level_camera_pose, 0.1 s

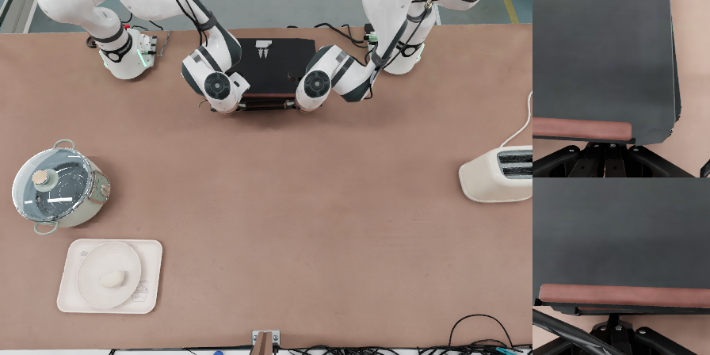R -152 1030 640, -2 93 37, 100 0 4, 0. L 114 1027 649, -1 92 40, 100 0 3, 1. Camera 1052, -2 94 34, 100 2 0
R462757410498593537600500504000 L529757412499592540600500503001

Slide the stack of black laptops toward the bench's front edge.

R462758409498593537600501504000 L529757411499592539600500503000
